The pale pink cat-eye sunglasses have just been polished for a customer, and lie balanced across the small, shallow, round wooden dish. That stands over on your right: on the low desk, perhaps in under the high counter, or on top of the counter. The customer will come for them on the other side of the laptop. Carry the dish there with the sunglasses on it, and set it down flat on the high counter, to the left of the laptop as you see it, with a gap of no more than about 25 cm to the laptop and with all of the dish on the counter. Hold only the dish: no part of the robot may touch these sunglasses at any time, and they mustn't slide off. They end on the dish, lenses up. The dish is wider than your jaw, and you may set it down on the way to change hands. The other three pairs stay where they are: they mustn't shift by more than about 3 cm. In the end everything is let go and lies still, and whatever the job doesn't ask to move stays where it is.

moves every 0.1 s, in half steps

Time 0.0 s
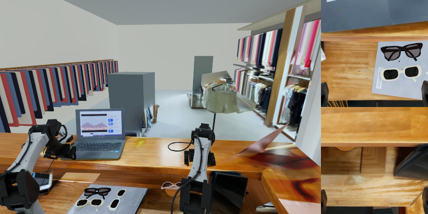C518 R548641433501589546600502493098 L371641449505588548600498494098

R498506500502496498460
R494512501502494496460
R486526500507484491460
R478532499512476484460
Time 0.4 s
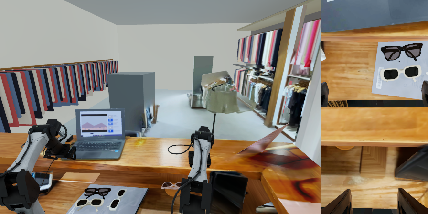C518 R547646433501589546600501496038 L371641449505588548600498494098

R467544494516466480469
R465552492515462476489
R465560492515458474500
R465564494515458472500
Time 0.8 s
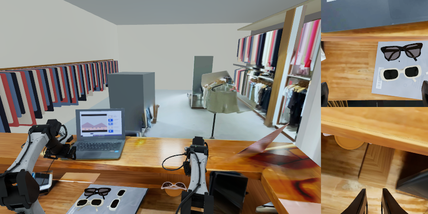C518 R541657433499584554599491515017 L371641449505588548600498494098

R465564494513458472500
R465564494513458472500
R468562498515458472500
R468564502515456472500
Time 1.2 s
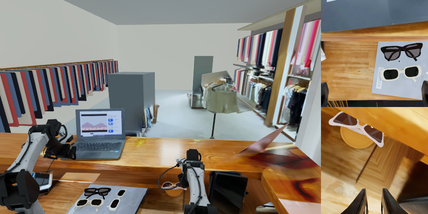C518 R535669433497579561591478534017 L371641449505588548600498494098

R469564510515456470500
R468564516515456470500
R466566522515456470500
R467566526515458472500
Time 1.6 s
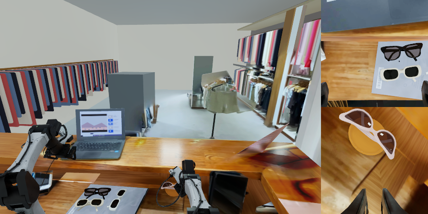C518 R529680437492574567578462550017 L371641449505588548600498494098

R467568528513458472500
R467572526511458471500
R469570524509458473500
R472560519507462475500
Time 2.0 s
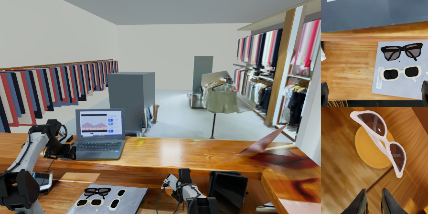C518 R525692443489570571561449560017 L371641449505588548600498494098

R474548515506468479500
R477528509505474487500
R479522506505478489500
R479518510507480491500
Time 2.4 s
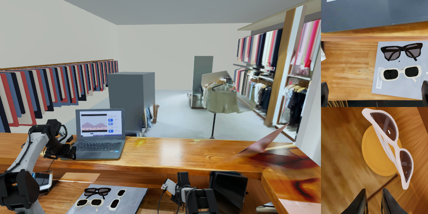C518 R523698445487569571550443565017 L371641449505588548600498494098

R477522509505480493500
R478522504503482494500
R480516504504484496500
R482512504504486496500
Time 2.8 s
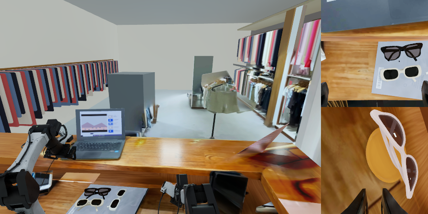C518 R521701446485568572544440567017 L371641449505588548600498494098

R482512504502486496500
R480512504502486496500
R483510506504486498500
R484506504504488500500
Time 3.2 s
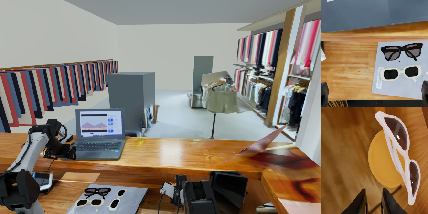C518 R520703447483568572540438568017 L371641449505588548600498494098

R488502499502492500500
R490500499500494500500
R490498501502494502500
R490496501502494502500
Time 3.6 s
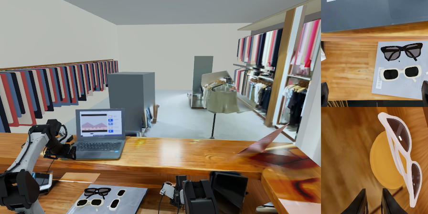C518 R520703447482568572539438568017 L371641449505588548600498494098

R490498501
R494498501
R496500500
hold
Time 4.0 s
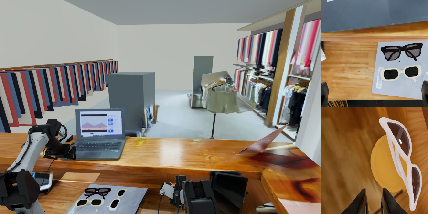C518 R519703447481567572538438569017 L371641449505588548600498494098

hold
hold
hold
R498506502
R495512507
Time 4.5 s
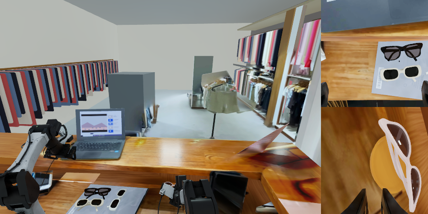C518 R518703448480566572537437568017 L371641449505588548600498494098

R490526515
R490532519
R494532517496502498500
R500524518
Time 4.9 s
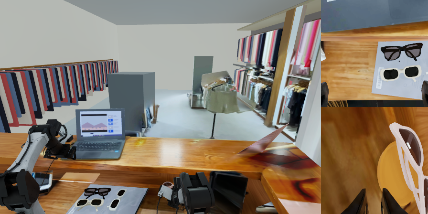C518 R516709450478567570535438570017 L371641449505588548600498494098

R503514522
R503508524
R503502526502506500500
R503496530504506500500
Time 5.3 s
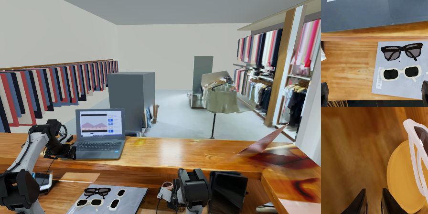C518 R515714450478570568534440572017 L371641449505588548600498494098

R503490530506506499500
R504486534506506501500
R504488536506506501500
R506486532506506499500
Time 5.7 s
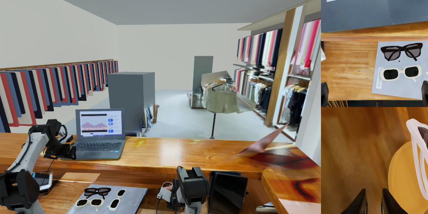C518 R515714452478569569534440572017 L371641449505588548600498494098

R505484528506506499500
R507482525506506501500
R507482525506506501500
R507482523506506499500
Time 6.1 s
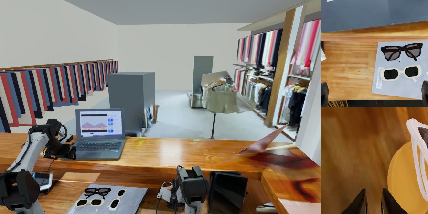C518 R515714453478569569534439572017 L371641449505588548600498494098

R507482523506506499500
R506486519504506500500
R505492511502506500500
R504498504
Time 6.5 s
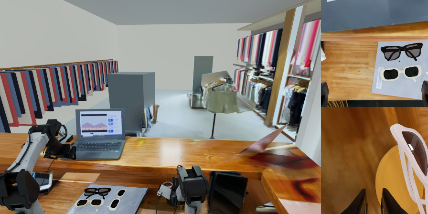C518 R515712455479567571536438570017 L371641449505588548600498494098

hold
hold
hold
hold
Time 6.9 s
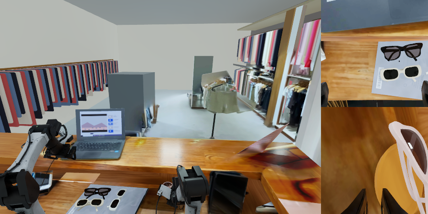C518 R515712455480567571537438569017 L371641449505588548600498494098

hold
R498504504
R499508508
R498510514
R498506518
